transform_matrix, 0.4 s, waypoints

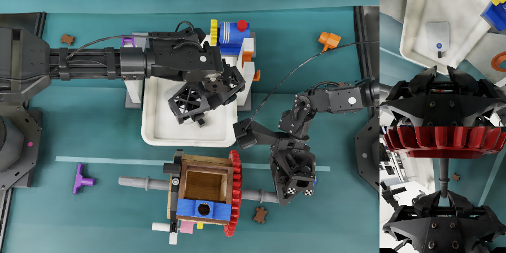R -103 -174 105, -73 10 -68, 68 -1 -73, 17. L 81 -18 104, 3 1 -100, 50 -86 1, 30. Camera -176 0 785, 30 2 -95, 3 -100 -1
right matrix: 0.078 0.681 -0.728 -0.103 0.995 -0.012 0.095 -0.174 0.056 -0.732 -0.678 0.105; gripper: 0.017
left matrix: 0.863 0.504 0.030 0.081 0.504 -0.864 0.005 -0.018 0.028 0.010 -1.000 0.104; gripper: 0.030

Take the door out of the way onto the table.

right matrix: 0.077 0.681 -0.728 -0.102 0.996 -0.017 0.089 -0.174 0.048 -0.732 -0.680 0.104; gripper: 0.007
left matrix: 0.862 0.506 0.027 0.078 0.506 -0.862 0.015 -0.012 0.031 0.001 -1.000 0.064
